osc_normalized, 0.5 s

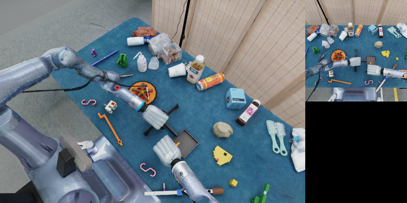R 322 -152 81, 1 0 -100, 3 100 0, 13, tips -6 97 110, -21 114 140, -24 79 88, -41 80 79, -57 83 66. L 424 -14 24, 26 -1 -97, -2 -100 0, 9, tips -1 100 113, 19 110 144, 19 78 80, 37 82 73, 54 83 64. Camera 181 -221 850, 32 34 -89, 73 -68 0

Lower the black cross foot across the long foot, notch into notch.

[0.000, 0.000, 0.000, 0.000, 0.000, 0.000, 1.00, 0.000, 0.000, 0.000, 0.000, 0.000, 0.000, 0.000, 0.000, 0.000, 0.000, 0.000, 0.000, 0.000, 0.000, 0.000, 0.000, -0.003, -0.041, -0.016, -0.001, -0.001, 1.00, 0.000, 0.000, 0.000, 0.000, 0.000, 0.000, 0.000, 0.000, 0.000, 0.000, 0.000, 0.000, 0.000, 0.000, 0.000]
